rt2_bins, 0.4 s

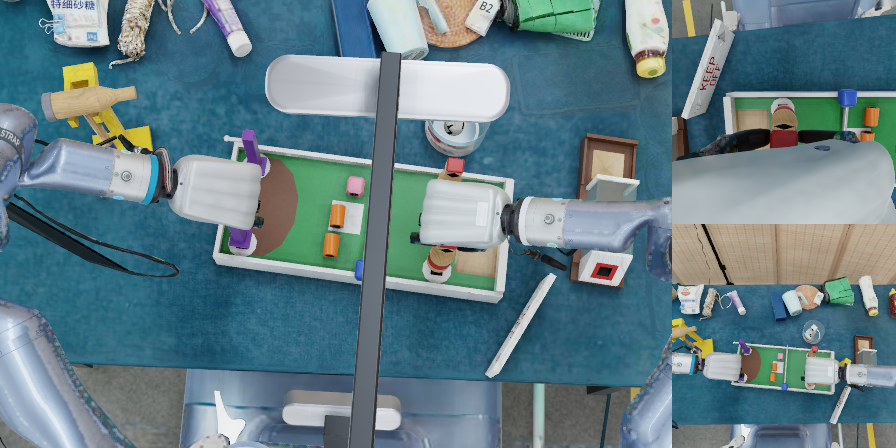R 328 -125 172, -17 2 -99, 9 100 1, 24, tips -6 96 114, -22 114 143, -25 79 89, -39 79 74, -58 82 68. L 346 165 184, -10 1 -100, -8 -100 0, 15, tips 2 99 116, 24 112 142, 24 77 86, 39 75 74, 56 75 66. Camera 32 7 1244, 28 2 -96, 6 -100 0

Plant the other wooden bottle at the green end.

0 127 128 116 127 128 129 255 128 128 128 128 128 128 128 128 128 128 128 128 128 128 128 127 129 116 130 128 132 255 128 128 128 128 128 128 128 128 128 128 128 128 128 128 128
